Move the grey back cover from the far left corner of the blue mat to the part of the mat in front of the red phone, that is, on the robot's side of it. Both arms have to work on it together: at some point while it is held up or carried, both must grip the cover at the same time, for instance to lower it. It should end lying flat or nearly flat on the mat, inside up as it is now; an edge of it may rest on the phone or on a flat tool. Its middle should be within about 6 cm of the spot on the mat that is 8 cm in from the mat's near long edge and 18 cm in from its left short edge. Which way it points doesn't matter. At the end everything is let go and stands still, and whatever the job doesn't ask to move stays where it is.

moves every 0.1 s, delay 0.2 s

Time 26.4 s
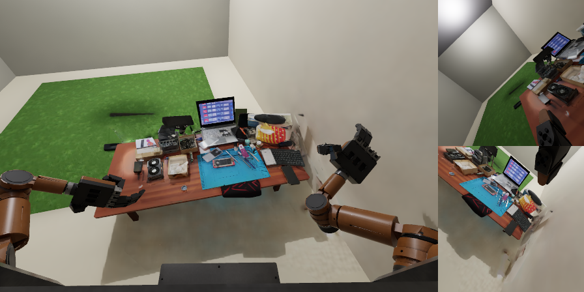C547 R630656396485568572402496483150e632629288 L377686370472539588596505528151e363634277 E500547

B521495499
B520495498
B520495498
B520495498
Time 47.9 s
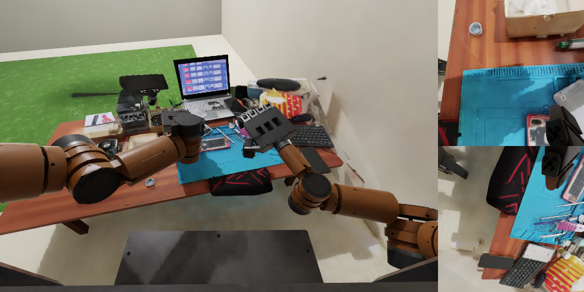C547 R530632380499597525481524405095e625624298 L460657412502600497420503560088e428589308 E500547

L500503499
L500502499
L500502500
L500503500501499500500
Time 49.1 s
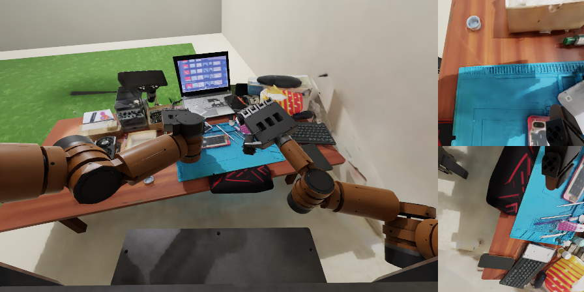C547 R530629382499597525481524405095e624625301 L460657414502600498420503560088e429589310 E500547

L500503500
L500503500
L500503500
L501503500
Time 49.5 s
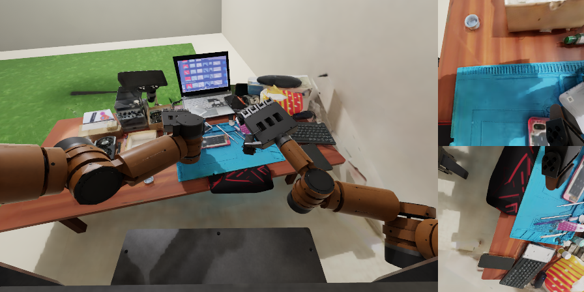C547 R530629382499597525481524405095e624626301 L460658414502600498420503560087e429590310 E500547

L500502500
L500503500
L500503500
L500503500
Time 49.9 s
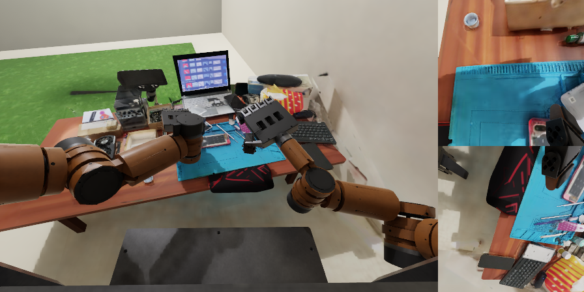C547 R530628382499597525481524405095e624625302 L460658414502600498420503560087e429590309 E500547

L501502500
L501503500
L500503500
L500503500
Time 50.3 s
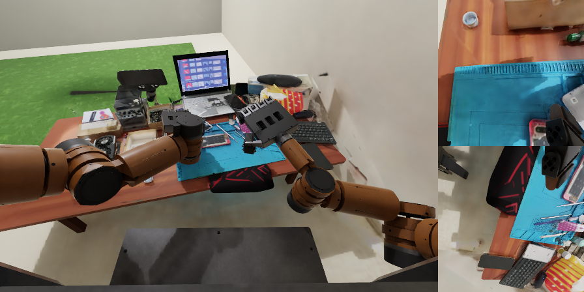C547 R530628382499597525481524405095e624625302 L460659414503600498420503560087e429590309 E500547

L500503501
L500504501
L501503500
L501502500
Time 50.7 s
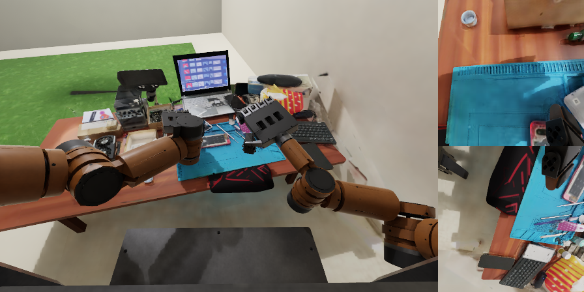C547 R530628382499597525481524405095e624625302 L459660414503600498420503560087e429590309 E500547

L501503500
L501503500
L500502500500500500500
hold
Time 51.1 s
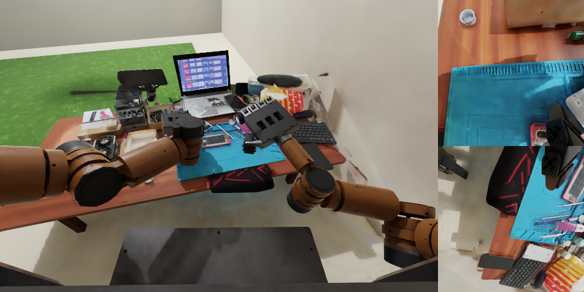C547 R530628382499597525481524405095e624625302 L459660414503600498420504561087e429591309 E500547

L500500500
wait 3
L500501500500500500491
L500502500500500500491
L500503500500500500488
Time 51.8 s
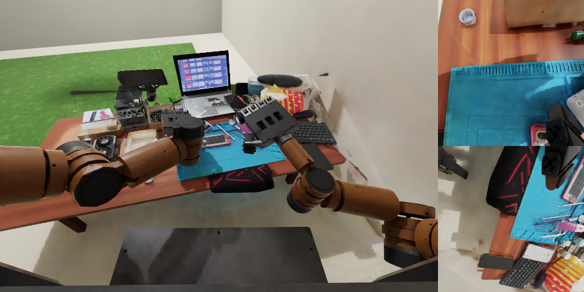C547 R530628382499597525481524405095e624625302 L459660414503600498420503561079e429591309 E500547

L500503500500500500489
L500502500500500500488
L501501500500500500491
hold
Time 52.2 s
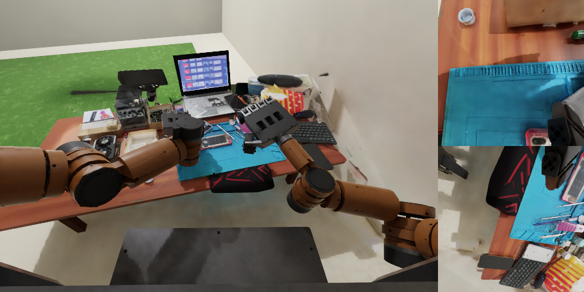C547 R530628382499597525481524405095e624625302 L459661414503600498421504561058e429591309 E500547

hold
hold
hold
hold
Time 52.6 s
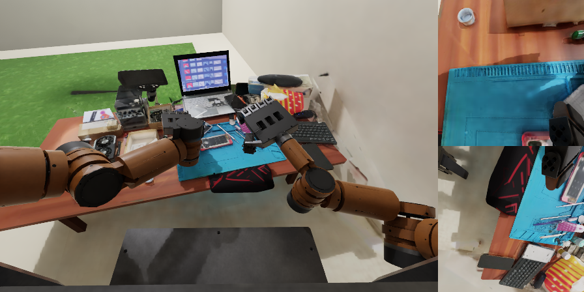C547 R530628382499597525481524405095e624625301 L459661414503600498421504561056e429591309 E500547

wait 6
L500499500500500500512
L500498500500500500512
L501496500501502501517
L501494501502503501513
L504491500504508504500
Re505474496 L507492498506513506500e488493495
